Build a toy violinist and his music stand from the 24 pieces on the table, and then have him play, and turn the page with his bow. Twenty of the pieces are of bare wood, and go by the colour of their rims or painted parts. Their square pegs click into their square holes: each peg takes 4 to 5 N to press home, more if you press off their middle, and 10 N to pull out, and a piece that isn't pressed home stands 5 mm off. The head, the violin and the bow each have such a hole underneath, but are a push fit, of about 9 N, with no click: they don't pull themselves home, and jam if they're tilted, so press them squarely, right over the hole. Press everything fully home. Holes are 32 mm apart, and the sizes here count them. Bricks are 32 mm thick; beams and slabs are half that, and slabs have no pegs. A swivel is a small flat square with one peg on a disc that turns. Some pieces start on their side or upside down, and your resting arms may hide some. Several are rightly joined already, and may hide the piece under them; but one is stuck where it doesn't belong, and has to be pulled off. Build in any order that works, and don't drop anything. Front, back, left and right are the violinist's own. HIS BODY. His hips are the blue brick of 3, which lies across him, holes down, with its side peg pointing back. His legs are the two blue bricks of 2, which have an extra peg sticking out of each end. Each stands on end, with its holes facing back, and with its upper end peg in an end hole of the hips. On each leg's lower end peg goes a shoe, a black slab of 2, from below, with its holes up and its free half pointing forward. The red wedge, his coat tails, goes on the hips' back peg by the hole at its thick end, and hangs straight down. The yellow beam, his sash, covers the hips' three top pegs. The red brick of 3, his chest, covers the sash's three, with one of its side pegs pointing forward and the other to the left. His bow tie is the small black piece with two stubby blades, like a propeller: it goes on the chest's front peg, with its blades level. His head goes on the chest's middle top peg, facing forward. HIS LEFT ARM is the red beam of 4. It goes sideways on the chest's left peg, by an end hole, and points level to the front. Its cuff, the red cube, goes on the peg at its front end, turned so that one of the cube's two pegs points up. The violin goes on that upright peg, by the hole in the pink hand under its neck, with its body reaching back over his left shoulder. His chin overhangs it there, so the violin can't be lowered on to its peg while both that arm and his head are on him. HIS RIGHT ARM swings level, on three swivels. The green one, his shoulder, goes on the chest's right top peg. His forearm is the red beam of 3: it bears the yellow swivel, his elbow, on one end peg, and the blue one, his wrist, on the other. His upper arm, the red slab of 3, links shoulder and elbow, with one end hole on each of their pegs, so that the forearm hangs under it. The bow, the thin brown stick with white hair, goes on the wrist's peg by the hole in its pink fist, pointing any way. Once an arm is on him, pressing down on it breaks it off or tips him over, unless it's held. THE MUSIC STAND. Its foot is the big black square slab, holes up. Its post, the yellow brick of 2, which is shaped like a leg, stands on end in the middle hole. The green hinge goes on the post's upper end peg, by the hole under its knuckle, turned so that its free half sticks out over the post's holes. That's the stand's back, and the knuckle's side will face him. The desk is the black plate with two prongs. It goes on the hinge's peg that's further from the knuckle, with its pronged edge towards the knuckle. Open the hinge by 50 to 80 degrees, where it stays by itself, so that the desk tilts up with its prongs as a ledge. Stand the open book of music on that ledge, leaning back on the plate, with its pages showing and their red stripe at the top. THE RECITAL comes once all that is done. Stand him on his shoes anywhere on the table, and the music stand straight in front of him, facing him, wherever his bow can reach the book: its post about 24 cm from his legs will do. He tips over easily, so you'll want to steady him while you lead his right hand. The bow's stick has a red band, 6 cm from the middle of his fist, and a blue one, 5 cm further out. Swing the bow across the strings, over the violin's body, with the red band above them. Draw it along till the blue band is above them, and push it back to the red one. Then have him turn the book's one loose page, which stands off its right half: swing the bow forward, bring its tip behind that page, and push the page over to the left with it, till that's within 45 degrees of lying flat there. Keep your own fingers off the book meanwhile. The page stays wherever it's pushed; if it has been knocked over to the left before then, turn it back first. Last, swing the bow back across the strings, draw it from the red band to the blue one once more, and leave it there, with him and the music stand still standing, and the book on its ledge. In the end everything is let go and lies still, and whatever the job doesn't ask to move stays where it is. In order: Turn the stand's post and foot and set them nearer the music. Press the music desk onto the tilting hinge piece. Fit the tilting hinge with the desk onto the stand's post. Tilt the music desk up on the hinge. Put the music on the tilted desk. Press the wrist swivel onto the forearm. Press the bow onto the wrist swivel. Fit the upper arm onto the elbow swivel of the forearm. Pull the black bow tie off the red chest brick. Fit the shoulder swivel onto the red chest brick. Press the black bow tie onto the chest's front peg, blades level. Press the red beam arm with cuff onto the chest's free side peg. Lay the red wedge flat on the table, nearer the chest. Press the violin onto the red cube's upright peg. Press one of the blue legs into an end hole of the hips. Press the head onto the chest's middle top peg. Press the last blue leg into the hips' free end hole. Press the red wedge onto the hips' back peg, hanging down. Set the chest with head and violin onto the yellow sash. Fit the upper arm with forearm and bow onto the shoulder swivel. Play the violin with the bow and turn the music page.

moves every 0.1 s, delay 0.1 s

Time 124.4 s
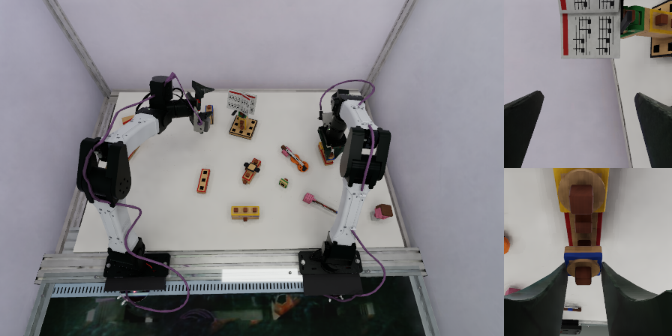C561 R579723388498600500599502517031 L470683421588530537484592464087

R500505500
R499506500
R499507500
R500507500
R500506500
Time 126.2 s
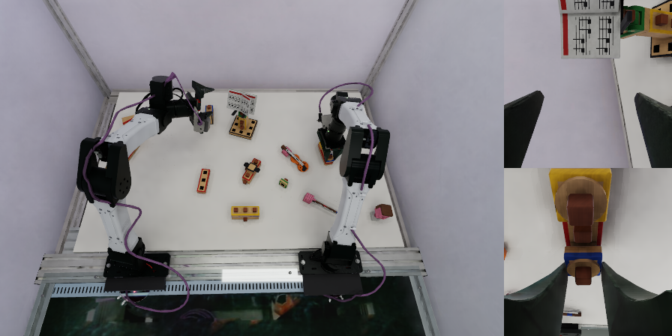C561 R579726388498600499599502517031 L470684421588530537484592464087

R498521496496500502490
R498520496496500501490
R498520496496500501490
R499513498497500501490
R499507499499500501490
R500503500
R500499500500500500490
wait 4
R500499500500500500524 L492499496497496497500
R500499500500500500524 L483498491494493495500
R500499501500500500523 L482500485490488492500
L483498480488485489500
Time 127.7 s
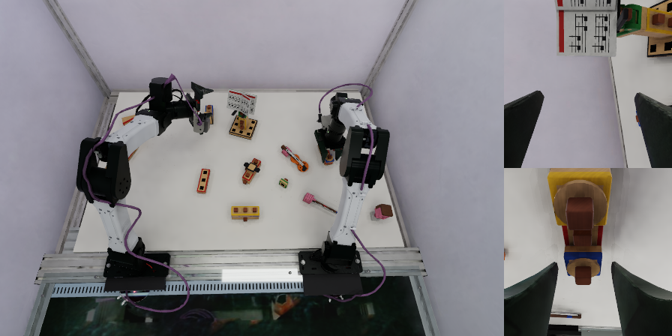C561 R579726388498600500599502517052 L468686420587530538487591460087

L489489479489482487500
L493486481490481485500
R500495501 L497489483489479485500
R500491501 L501494482489479485500
R500485502 L504498481488479484500
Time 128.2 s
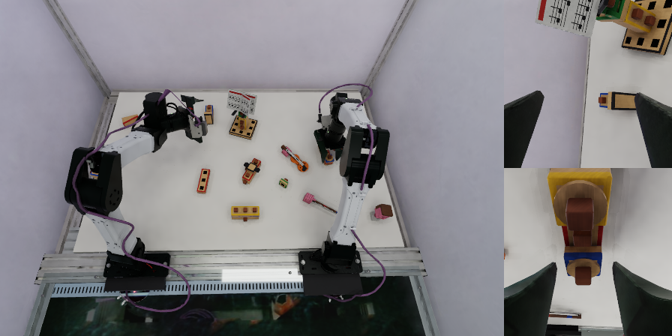C561 R579726388498600499599502517053 L463691412581528551507582444087

R500479502 L503498481488478484500
R501475501 L501497481489477484471
R500472500 L501496481489477484471
R497466495501495500500 L500497480490476484478
R494458492503490500500 L499497480490476484500
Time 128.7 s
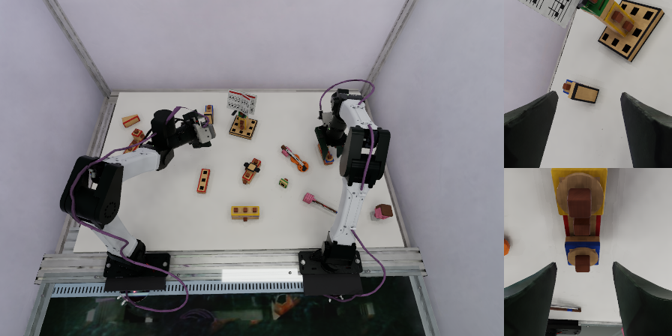C561 R579722389498600499598502517053 L465697404571528564532568435059

R490457485505484500500 L498499479489476484500
R487454481508480500500 L497500479489475483500
R482459475509476501500 L496500478490475483500
R480468470508475501500 L495501477490475483500
R478479467507474502500 L494502476490475484500
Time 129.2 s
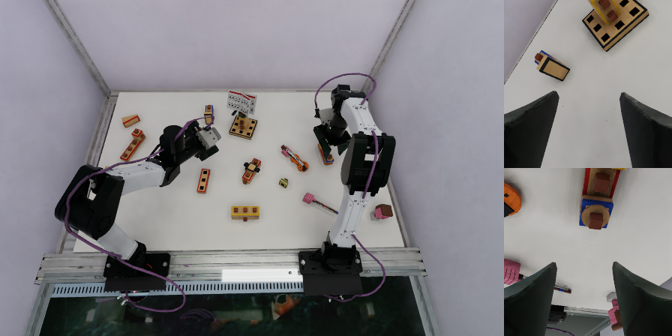C561 R576711383498600502594501535053 L466702395557531576557551436059

R476485465507473502500 L492501476490474483500
R474488465508472502500 L491501475490475484500
R473489466509472502500 L490504475489475484500
R479490477508479502500 L489504480491480488500
R480493476507480503500 L488507480491480489500
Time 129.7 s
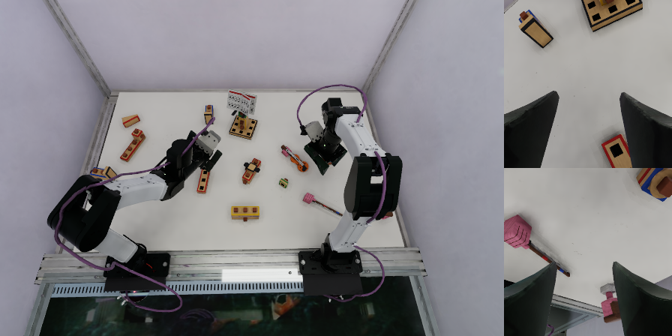C561 R568708367496600504578501562053 L467705385542534584578533447059

R480497474505481503500 L487510479491481490500
R480500471504482503500 L488510479491483491500
R477502469503481503500 L488510478491483491500
R476506470503481504500 L487510479491482491500
R477511469502482504500 L487511478491482491500
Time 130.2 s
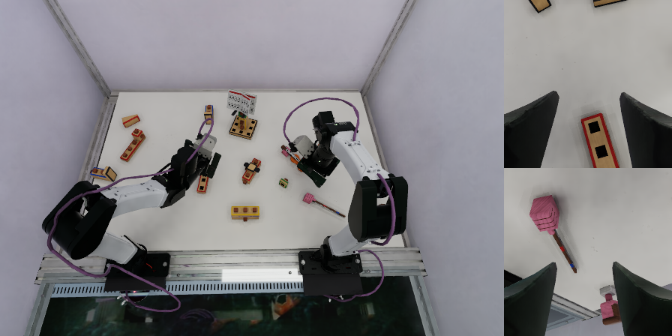C561 R561708355493600505562500578053 L465708379531540587589519460059

R481516477502486503500 L487513479492483492500
R486517487502490503500 L486513482492484493500
R489518496503494503500 L486512485493486494500
R491517499503495503500 L487510487495487494500
R491512500503496503500 L489507488496490495500
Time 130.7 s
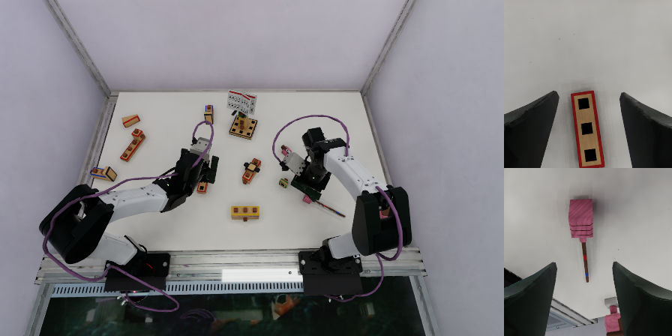C561 R557715346492600503550502586053 L463712374520546586596508473059

R492507501503497503500 L491508490497491496500
R494503502502498503500 L492508492497492497500
R495501501502499503500 L493508494498492497500
R495501499 L493511494497492498500
R496501498 L493514494497493498500
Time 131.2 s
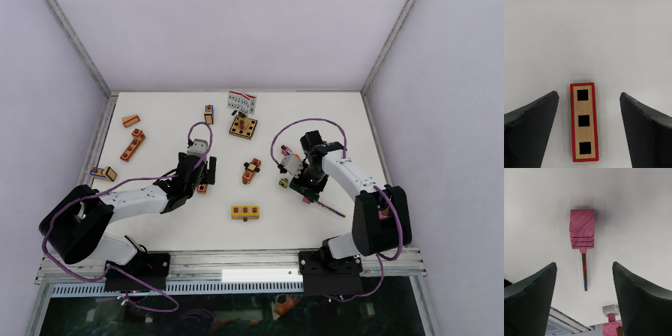C561 R556717347491599504548501588053 L462714372516548586598502480059

R496501498 L492515494497493499500
R497499499 L493513494497495500500
R497498500 L493509495498496501500
R498498500 L494507495499497502500
R499498500 L494507495499497502500
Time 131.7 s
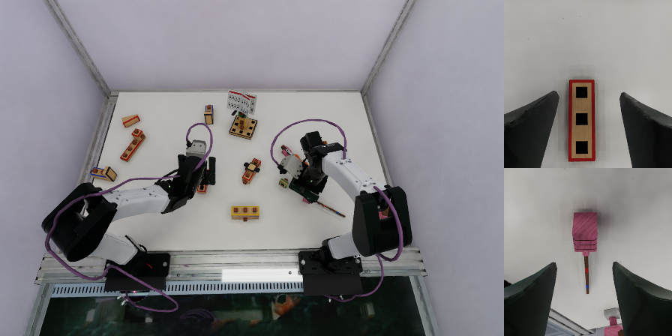C561 R555717347489599504548502588053 L462716372514550586599499484059

L494506495499497502500
L494506495
L495505496
L497503498
hold
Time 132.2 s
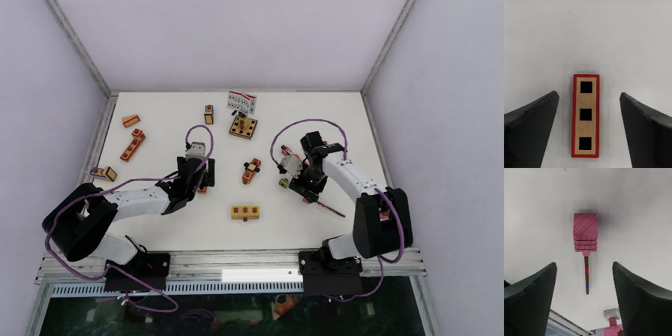C561 R554717347488599505548501588053 L460718371511551585599500487059

hold
hold
R499506501 L499502502
R499511501499500498500 L498505503
R498516502 L498508504
R498520503 L499509506
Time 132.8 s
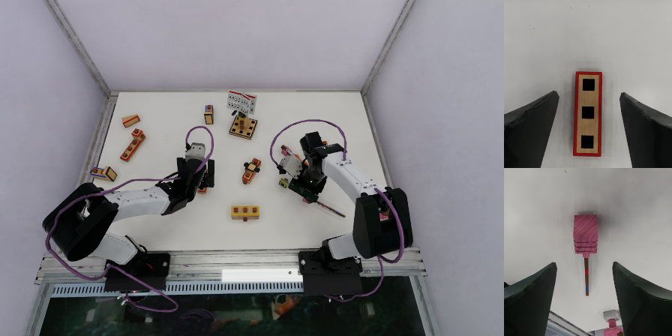C561 R554718347488599505547501588053 L459719370510552585599501487059

R499521504 L502506507
R500521505 L503504509503500498500
R500520505 L503503510503500497500
R500520504 L503503510503500497500
R501515504 L502500509503500498500
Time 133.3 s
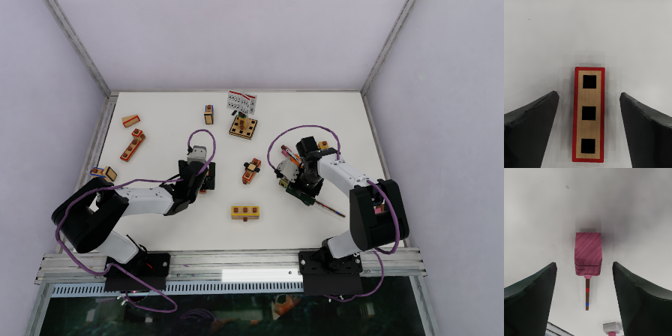C561 R553725347489599504546502589053 L459724371509553584599502488059

R501510503 L502500509503501498500
R502505504 L502501509503501498500
R502504502 L502500509503501498500
R502504501499502498500 L502502508502501498500
R503504500499502498500 L502501509503501498500
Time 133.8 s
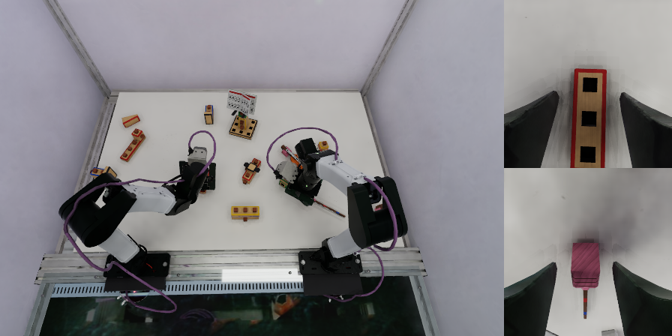C561 R553727348488599505545501589053 L459726372509552585599502488059

R503504499499502498500 L502500508503501498500
R502502500 L502502508502501498500
L502502508502502498500
L503500509503502498500
L503498508503502498500
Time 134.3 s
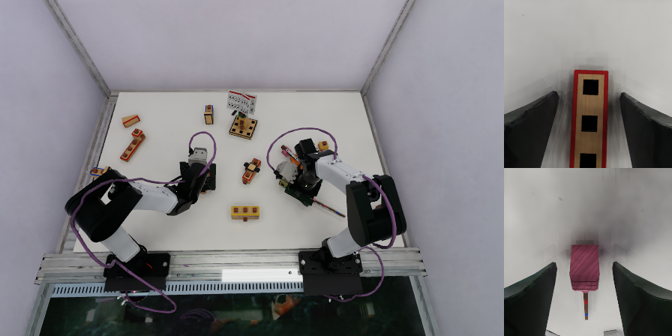C561 R553728348489599504547501588053 L459729373509552585599502489059

L503497506502502499500
L502497505
L502497504
L502497504
L502497504
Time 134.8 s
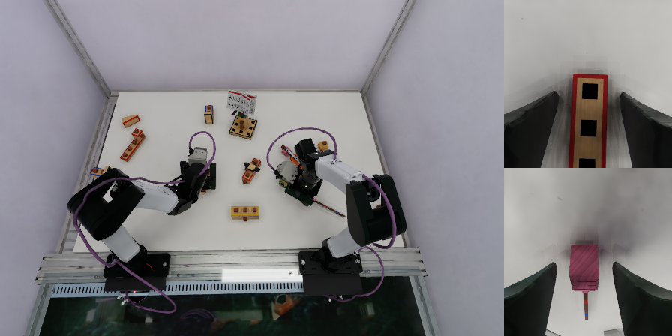C561 R553728348490599504547501588053 L460729373509551585599501489059

L502497504
L502498503
L502498502
L501498501
L501498501
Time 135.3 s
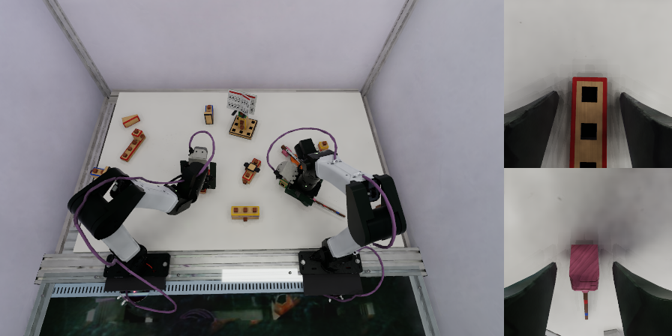C561 R553728348490599504547501588053 L460729374511551586599501487059

L501498501
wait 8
R501499500500500500460 L500498501500500499460
R501499500500500500460 L500498501500500499460
R501499500500500500460 L501498501500500499460
R501499500500500500478 L501498501500500500471
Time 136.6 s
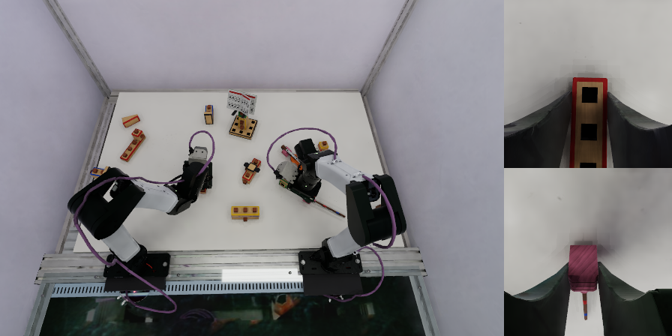C561 R553728348490599504547501588024 L460729374511551586599501487031

R501494500500500500478 L501493501500500499471
R501489500500500500478 L501489501500500500471
R501483501 L501483500
R501477502 L501477500
R500470506 L500474499
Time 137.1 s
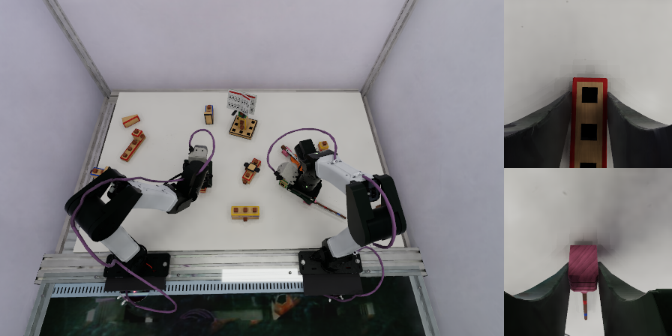C561 R554727346491600502547503588024 L460726375511551586599501487031

R499466508504500501490 L499475498
R502463515503504500490 L498485497
R506461521502509499490 L498494496
R512466531500515499490 L498501496
R517474537498520499490 L498502497
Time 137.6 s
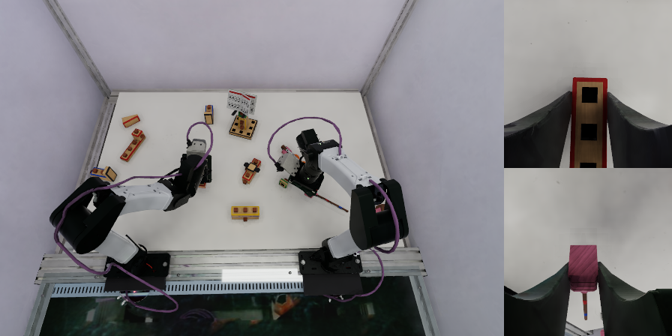C561 R553717351490599505549501587024 L461718375511549586599500487031

R517485530496519498490 L499500498
R518488530496520498490
R519486532498520498490 L500498499
R517486531499519499490 L501497500
R520486534499521498490 L501497500
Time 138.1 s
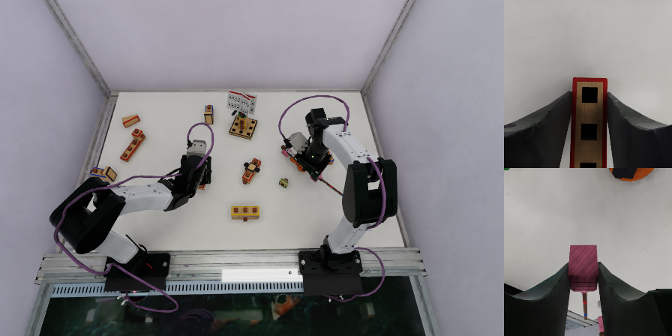C561 R559712364493600503567503574024 L460720374510551585599501487031

R521486532498523498490 L501497501
R518487526498519498490 L500498501
R521487527499521498490
R523487525498523498490
R525486529498527498490
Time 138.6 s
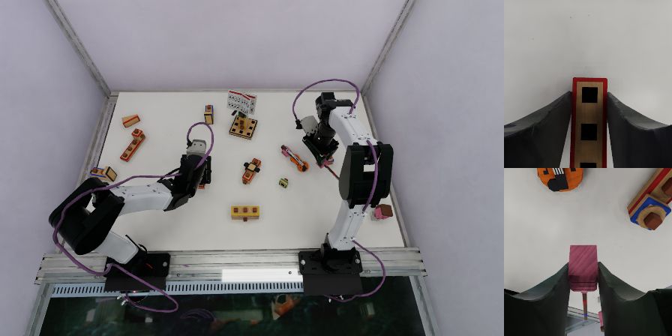C561 R566710377495600502582503558024 L460719374511551585599501487031

R527488529498528498490
R520491516497522499490
R518494510497521499490
R515497508497520499490
R515497509498518498490
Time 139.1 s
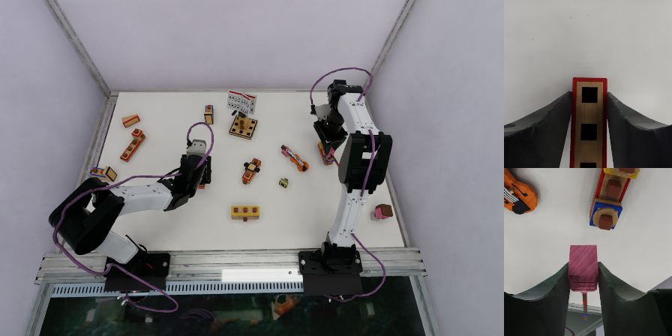C561 R574709386496600501594503534024 L460719374511551585599501487031

R513502508499515498490
R510504504499511498490
R507504503500508499490
R506505504501506499490
R507506504502506499490
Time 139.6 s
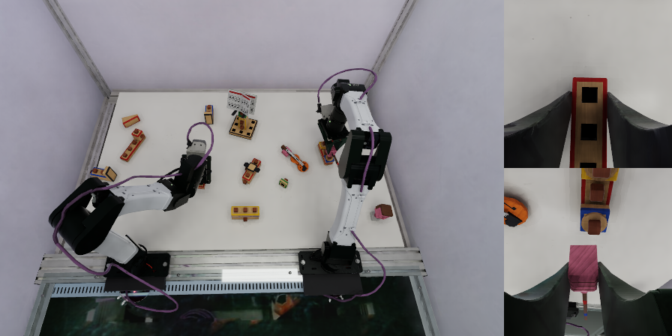C561 R576711388497600498597503522024 L460719374511551585599501487031

R507508505502506499490
R507510504501506499490
R507507504501505499490
R506505503501504499490
R506504502501504499490
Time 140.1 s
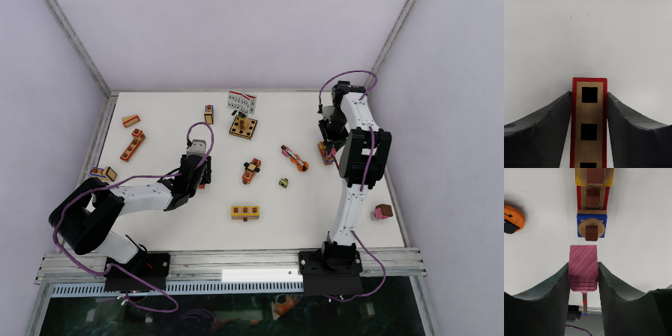C561 R577713388497600499598503519024 L460719374511551585599501487031

R505502502501503499490
R505501502501503499490
R505501502501503499490
R505501502500503499490
R504501501
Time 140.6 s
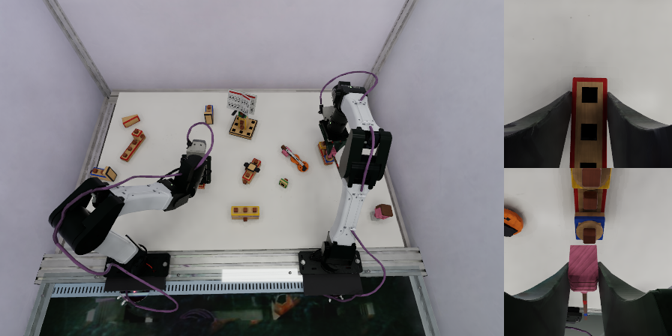C561 R578714389498600499598502518024 L460719374510551585599501487031

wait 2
R499497502
R499497502
R499497502
R499497503
R499498503
R500498502
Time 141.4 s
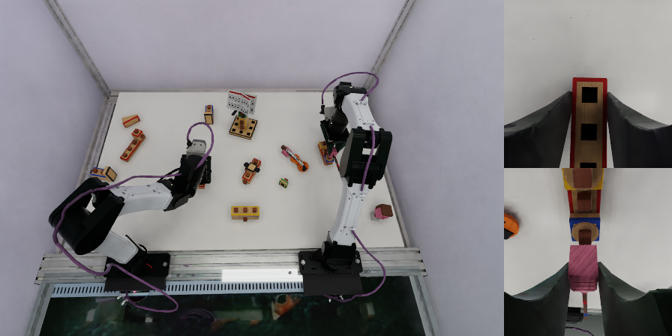C561 R579715389498600499599502516024 L460719374510551585599501487031

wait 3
R500501500
R500503500
R500506499
R500508499
R500509498
R500509497
R499509495
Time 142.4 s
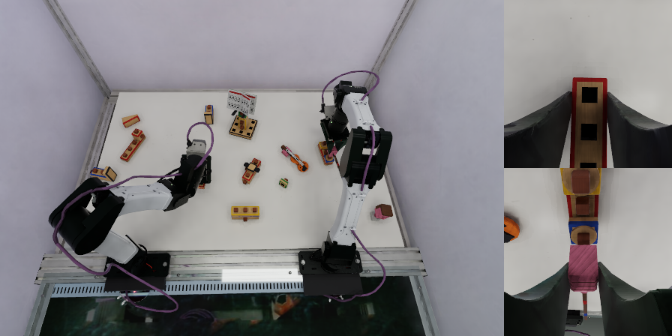C561 R579714390499600501599501516024 L460719374510551586599501487031

R499509494
R499510494
R500509494
R500508494
R499508494
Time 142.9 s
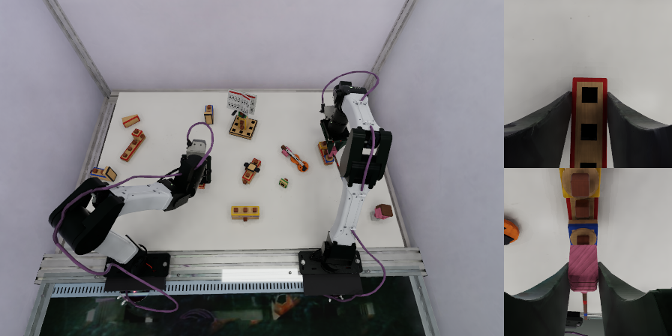C561 R579715390499600501599501516024 L460719374510551586599501487031

R499508493
R499507494
R500504497
hold
hold
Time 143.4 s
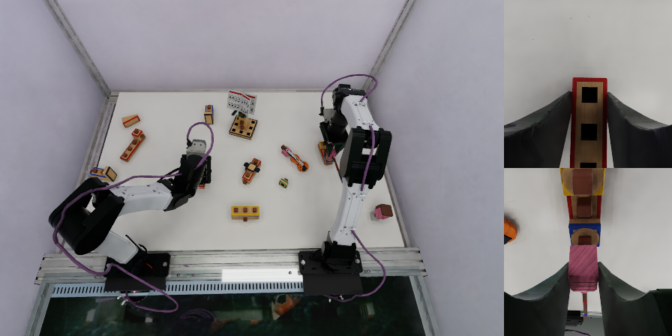C561 R579717389498600499599502516024 L460719374510551586599501487031

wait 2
R500501500
R501502501
R501502501
hold
R500501501
R500501501
R500501500
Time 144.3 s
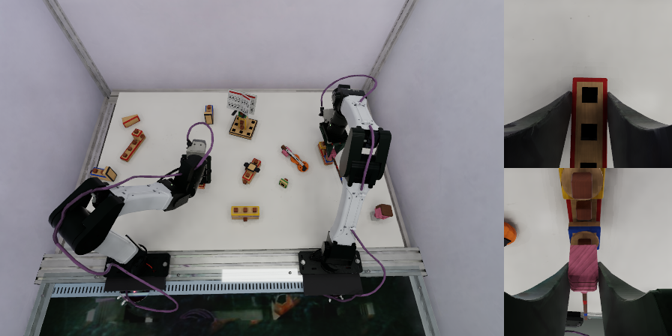C561 R579718389498600499599502516024 L460719374510551586599501487031

R500502500
R500503500
R500503499
R500504500
R500504499
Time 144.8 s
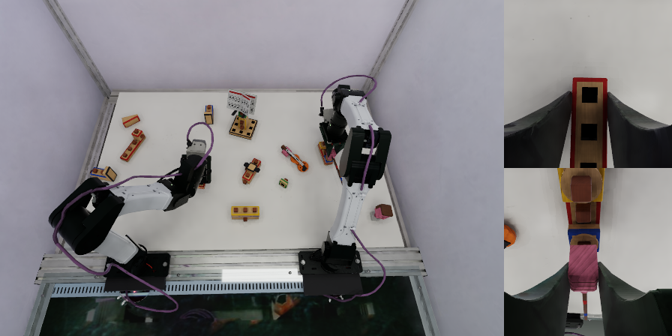C561 R579718389498600499599502516024 L460719374510551586599501487031

R500504499
R500504499
R500504499
R500502499
hold
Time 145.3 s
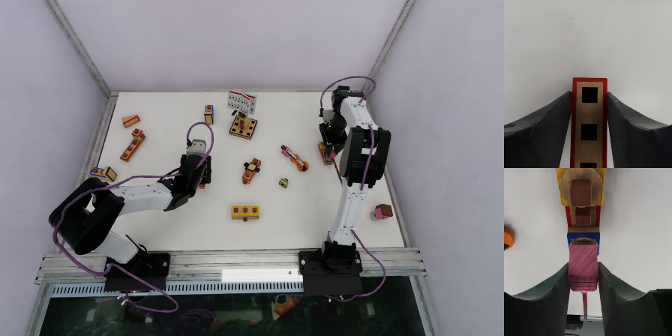C561 R579719389499600499599502516024 L460719374510551586599501487031

hold
hold
hold
R500503500
R500505500
R499516499498500501490
R498525498497500502490
R497535496495500502490
R496540495494500503490
R496539495494500503490
R497539495494500502490
R497538496494500502490
R497538496494500502490
R498526498496500502490
R499514499498500501490
R500506500499500500490
R500499501500500500490
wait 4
R500500501501500500523 L501490502500499494490
R500500501501500500523 L503480504499498489490
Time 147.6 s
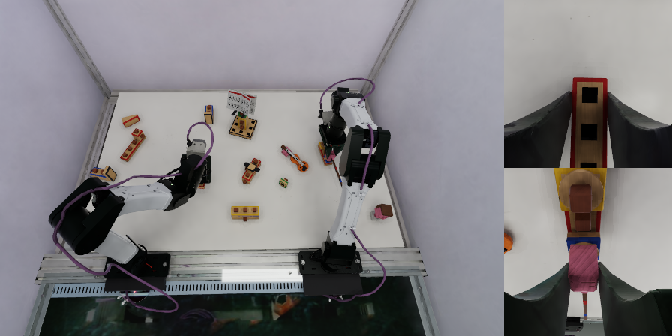C561 R579721389499600499599502516024 L460719374510551586599501487031

R500500501500500500522 L508472507498498482490
L511469510496498478490
L515473512494499475490
R500498501 L517479511492500473490
R500493501 L517483510491500473490
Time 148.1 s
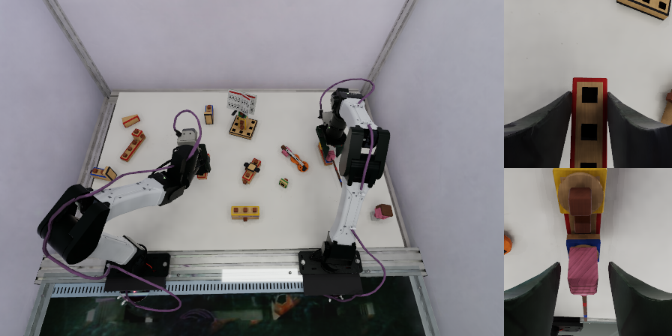C561 R579722389499600499599502516045 L462707379517546587597478493031

R500489502 L518484510492500472490
R500483502 L519483510492501471490
R500478502 L518483511493501470490
R500474501 L518483512493501470490
R499472499 L518481513494501470490
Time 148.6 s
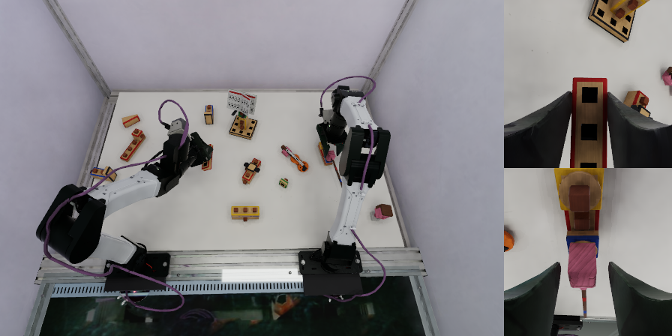C561 R579719390499600499599501516045 L465701384527544585585448500031

R497473498503504503500 L518481514495501469490
R494474497505507505500 L517481514495501469490
R485474497508510508500 L515481514496501469490
R477469498511513511500 L515480513496501469490
R464465499514515514500 L514478512497501469490
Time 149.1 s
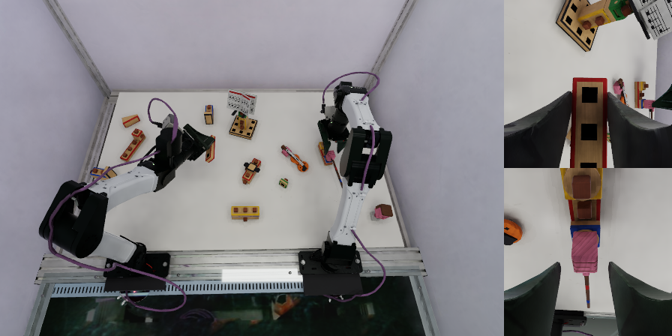C561 R578715390496600500599504512045 L467695389538538585563422507031

R456464503517516517500 L512478511497501470490
R461470504515513514500 L510483508498502477490
R456473506514511516500 L509486506498502478490
R453474507514510517500 L508488505497502479490
R453477505513510517500 L507490504497503480490
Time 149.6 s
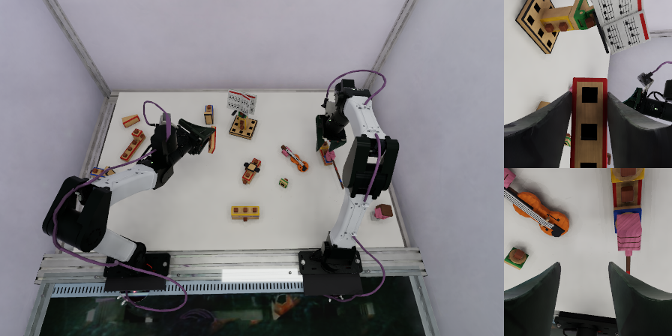C561 R567707388483598514599517499045 L469687392545527585536407510031

R450473504513509519512 L506492503496502480490
R448470506514509520512 L506492501497502480490
R450470507513508520509 L506494500496502481490
R447470505512508522500 L508496497496503481490
R446470504512507523500 L509499494495503481490
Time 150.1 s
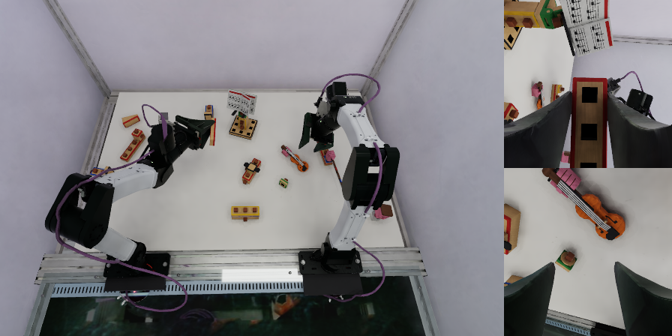C561 R552703387468591525594535492057 L470680395548516586513401511031

R448470503511506522500 L510502493495503482490
R447468503511505523500 L517503491495503485490
R446465504510505525500 L523502489496503489490
R450467502509504524500 L527502488497503492490
R449466500508503525500 L519506491497502495490
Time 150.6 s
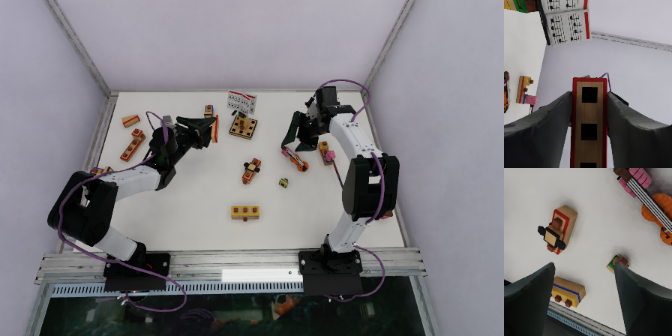C561 R535698386452581533583554489057 L474676393551508586494401513031

R448464499508502526500 L508509497497500498490
R452465498507501525500 L502511500
R451462496506501526500 L502512500
R451460495506500528500 L503512499
R457462495506500525500 L504513498
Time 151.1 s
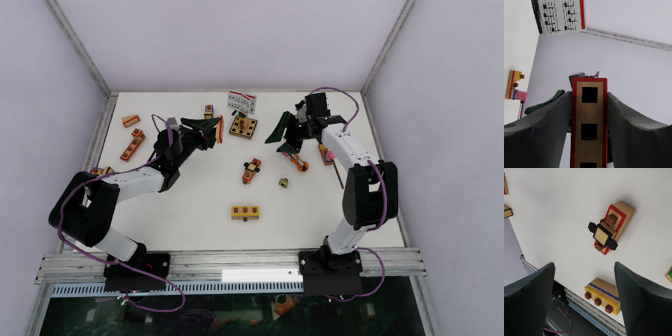C561 R520694384436567537568572487057 L477675392551507586490401514031

R456459493505498527500 L504512498
R455456491504498528500 L503511498
R464460492504497524500 L502507498
R465458488503496525500 L501503498
R466455487503496526500
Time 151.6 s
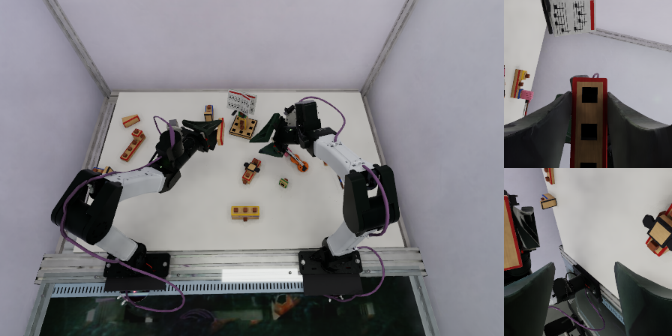C561 R506688381422551536549586485057 L477678392551509585491402516031

R466455482502496528500
R467454479501494528500
R476457484503495523500
R480457488503495521500
R482460488503495519500
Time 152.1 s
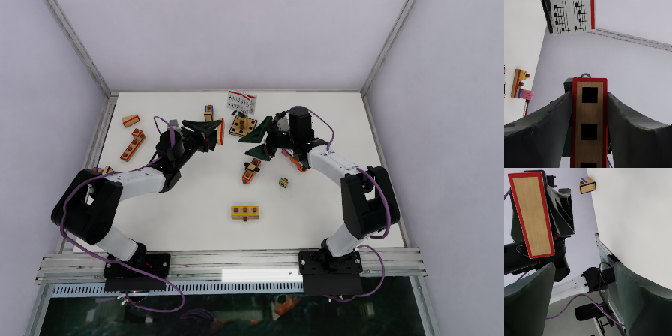C561 R496683376411532533527594480057 L477678392551509585491402516031

R484465486503495517500
R484471488503494514500
R486476491503495511500
R486479493504495509500
R486484494503495507500
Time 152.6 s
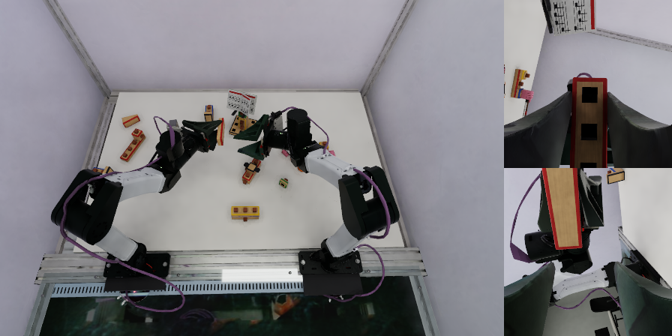C561 R492676374407520531514597480057 L477678392551509585491402516031

R486488495502495506500
R486488496502495506500
R488486496503495506500
R491484497504496505500
R494483497505496505500
